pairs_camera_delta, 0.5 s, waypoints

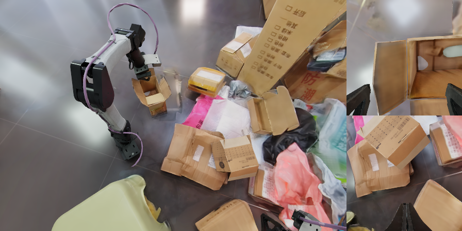R 253 285 438, 4 -21 98, 79 61 10, 0. L -142 -219 815, 16 28 95, 29 91 -31, 77. Camera 810, 0 -43 -90

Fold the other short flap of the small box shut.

R: rotation rx=+0.0 ry=+0.1 rz=-0.1 | L: position x=-6 y=-3 z=+35 rotation rx=+4.4 ry=-1.3 rz=-0.1 grip=-18
